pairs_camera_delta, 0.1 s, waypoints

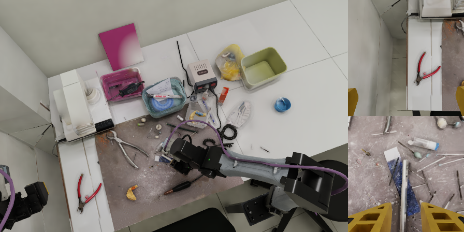R 6 159 907, -46 12 88, 48 -80 36, 24. L -393 202 612, -20 -10 98, 93 -33 15, 93. Camera 959, 0 -38 -92

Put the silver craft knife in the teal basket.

R: position x=-4 y=-3 z=-12 rotation rx=+2.1 ry=-2.5 rz=+3.9 grip=-1 | L: position x=+0 y=+0 z=+0
